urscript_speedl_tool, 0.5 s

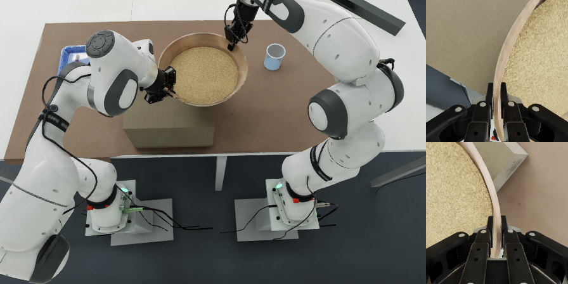R 75 752 701, -27 92 -27, 68 38 63, 12. L -134 750 500, 29 92 26, 64 -39 66, 11. Camera 1092, 1 92 39, 100 -1 0

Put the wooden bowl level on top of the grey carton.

speedl(in_tool([0.069, -0.074, 0.042, 0.01, 0.03, 0.08]), a=5) # right
rq_move(255) # right
speedl(in_tool([0.093, -0.082, -0.031, 0.00, -0.03, 0.07]), a=5) # left
rq_move(255) # left
